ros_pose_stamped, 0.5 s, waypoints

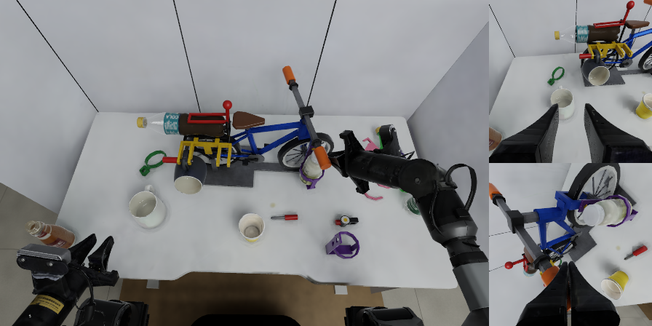R 332 -191 294, 58 46 -67, -53 -41 -74, 0. L 128 293 293, 87 -11 -48, -12 -99 0, 29. Camera 1 -6 850, 49 2 -87, 3 -100 -1
right_pose: {position: {x: 0.3324, y: -0.1912, z: 0.2942}, orientation: {x: -0.821, y: 0.401, z: -0.174, w: 0.368}}
right_gripper: {position: 0.0000}
left_pose: {position: {x: 0.1279, y: 0.2927, z: 0.2926}, orientation: {x: 0.860, y: -0.051, z: 0.507, w: 0.032}}
left_gripper: {position: 0.0293}

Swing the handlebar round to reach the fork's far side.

right_pose: {position: {x: 0.3231, y: -0.1149, z: 0.2951}, orientation: {x: -0.852, y: 0.329, z: -0.145, w: 0.380}}
left_pose: {position: {x: 0.1278, y: 0.2927, z: 0.2926}, orientation: {x: 0.860, y: -0.050, z: 0.508, w: 0.032}}
left_gripper: {position: 0.0296}
